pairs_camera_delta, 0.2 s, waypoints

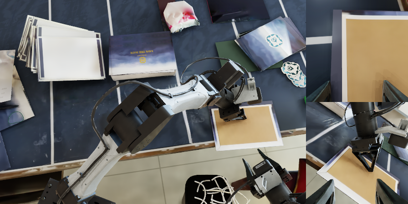R 270 152 812, -37 -70 61, 78 -59 -21, 45. L 285 23 972, 70 32 65, 5 88 -48, 56. Camera 915, 1 -40 -92

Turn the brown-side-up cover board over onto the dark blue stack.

R: position x=+7 y=+4 z=+7 rotation rx=-4.0 ry=-10.1 rz=+8.6 grip=+1 | L: position x=-4 y=+25 z=-3 rotation rx=-1.0 ry=-3.0 rz=-0.3 grip=+1
